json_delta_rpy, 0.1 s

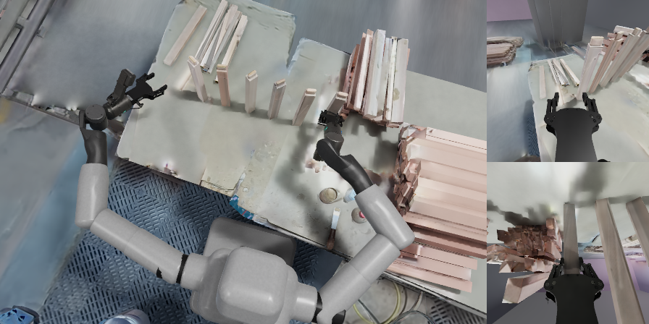R 660 -150 189, 70 0 -71, -1 100 0, 36. L 591 498 249, 82 -46 -35, -49 -87 0, 61. Camera 125 50 1447, 21 5 -98, 26 -97 0

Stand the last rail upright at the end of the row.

{"right": {"position": {"x": -0.1, "y": -0.1, "z": -1.8}, "grip": 0.00}}
